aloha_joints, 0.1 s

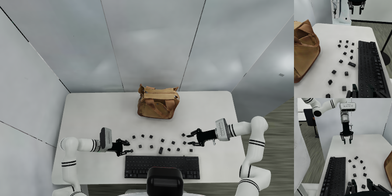R joints 34 94 -63 -60 -96 -115 93, 317 -152 243, -8 83 -56, 100 8 -2, 29. L joints -12 -98 73 86 98 100 -102, 284 175 168, 10 -73 -68, -99 -15 1, 28. Camera 67 53 1246, 43 2 -90, 2 -100 -1
[-0.206, -1.705, 1.281, 1.510, 1.704, 1.749, -1.780, 0.46, 0.601, 1.643, -1.094, -1.053, -1.683, -2.000, 1.614, 0.47]

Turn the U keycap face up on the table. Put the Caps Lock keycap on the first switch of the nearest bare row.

[-0.294, -1.671, 1.375, 1.612, 1.849, 1.750, -1.921, 0.46, 0.636, 1.622, -1.191, -1.167, -1.822, -1.958, 1.704, 0.45]
